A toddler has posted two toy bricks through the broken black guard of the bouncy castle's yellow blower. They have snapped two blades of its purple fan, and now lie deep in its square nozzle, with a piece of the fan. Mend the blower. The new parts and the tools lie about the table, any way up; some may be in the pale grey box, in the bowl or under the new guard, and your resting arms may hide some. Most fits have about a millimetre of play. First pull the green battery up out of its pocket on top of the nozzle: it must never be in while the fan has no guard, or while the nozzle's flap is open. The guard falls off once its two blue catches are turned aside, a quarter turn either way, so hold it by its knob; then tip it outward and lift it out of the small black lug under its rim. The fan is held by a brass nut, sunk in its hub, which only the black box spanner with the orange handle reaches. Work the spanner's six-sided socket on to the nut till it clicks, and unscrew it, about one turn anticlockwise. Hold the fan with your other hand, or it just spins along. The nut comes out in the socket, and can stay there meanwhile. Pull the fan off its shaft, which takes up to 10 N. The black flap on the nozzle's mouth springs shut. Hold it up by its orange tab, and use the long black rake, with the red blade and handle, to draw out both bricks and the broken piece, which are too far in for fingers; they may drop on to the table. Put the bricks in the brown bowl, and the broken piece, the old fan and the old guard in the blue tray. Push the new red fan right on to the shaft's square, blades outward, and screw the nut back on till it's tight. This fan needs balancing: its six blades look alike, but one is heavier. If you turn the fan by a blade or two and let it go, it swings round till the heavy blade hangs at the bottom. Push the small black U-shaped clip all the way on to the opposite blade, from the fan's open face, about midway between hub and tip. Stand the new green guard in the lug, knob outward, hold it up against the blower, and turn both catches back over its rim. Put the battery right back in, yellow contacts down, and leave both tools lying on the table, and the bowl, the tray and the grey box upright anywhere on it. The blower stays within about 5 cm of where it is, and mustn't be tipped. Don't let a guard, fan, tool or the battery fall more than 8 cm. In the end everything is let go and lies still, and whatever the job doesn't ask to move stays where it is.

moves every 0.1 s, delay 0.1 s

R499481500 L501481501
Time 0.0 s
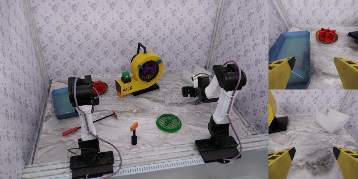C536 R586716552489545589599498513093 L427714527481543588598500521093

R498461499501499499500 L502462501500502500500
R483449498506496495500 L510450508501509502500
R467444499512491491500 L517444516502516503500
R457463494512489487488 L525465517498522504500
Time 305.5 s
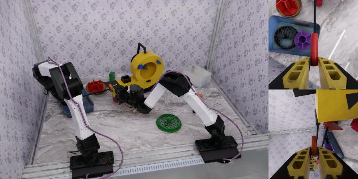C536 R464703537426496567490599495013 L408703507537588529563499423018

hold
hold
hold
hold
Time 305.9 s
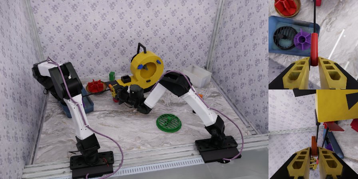C536 R464703537426496567490599495013 L408703507538588527562498421018

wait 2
L503499502
L506499503
L507499503501499499490
L509499504
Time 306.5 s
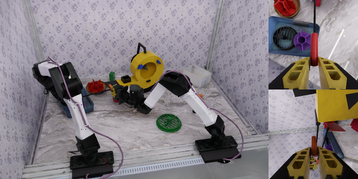C536 R464703537426496567490599495013 L409703508539588527561498421018

L510498504502498498490
L510499504502498498490
L511499505502498498490
L511499505502498498490
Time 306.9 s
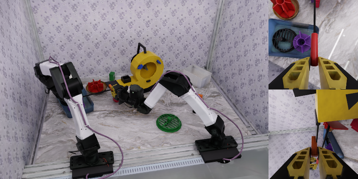C536 R464703537426496567490599495013 L411703509539588526560497420018

L511499506503498498490
L511499506503497499490
L510499507503497499490
L509498508503497499490
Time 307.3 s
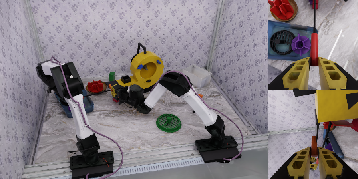C536 R464703537426496567490599495013 L413704509541588525559495420018

L509496509504497500490
L509496509504497500490
L509496508504497500490
L509496508505498499490
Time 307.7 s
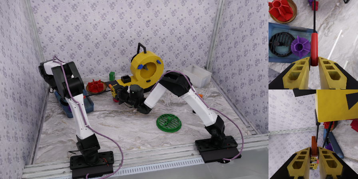C536 R464703537426496567490599495013 L415704511541588525559495419018

L509496507505498499490
L509496507505498499490
L510497508504498499490
L510497509505498499490
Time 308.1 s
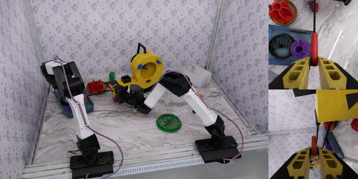C536 R464703537426496567490599495013 L417705512542587525559495419018

L509497509505498499490
L509498509505498498490
L508499509505499498490
L508500509505499498490
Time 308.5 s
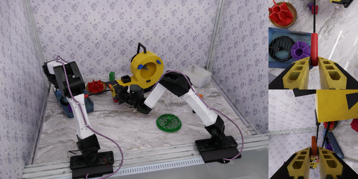C536 R464703537426496567490599495013 L419705514543587526558496418018

L508501510504499498490
L508503510504499497490
L508504510504498497490
L508505510504499497490
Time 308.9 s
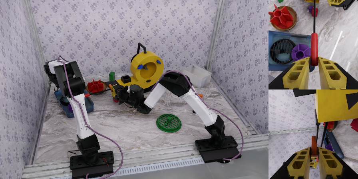C536 R464703537426496567490599495013 L421704516544586527556497418018

L508507510503499496490
L507507510503499496490
L507508510502499496490
L508508511503499497490
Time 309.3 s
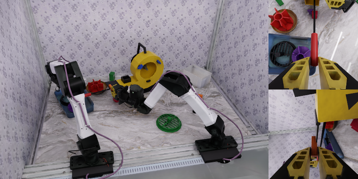C536 R464703537426496567490599495013 L422705517545585527555497417018

L508507511503499497490
L508506512503499497490
L508507511502498496490
L507507511502498497490
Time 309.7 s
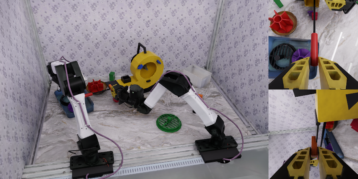C536 R464703537426496567490599495013 L424707519547584527554497416018

L508505511503499497490
L508504512503499497490
L508504512503499497490
L508504512503499497490
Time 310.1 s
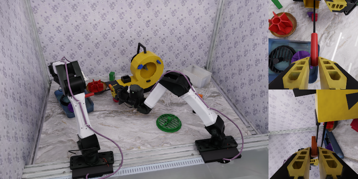C536 R464703537426496567490599495013 L426708521548584527553497416018

L508503513503499497490
L508503512503499497490
L508502513503499497490
L508501514504499497490
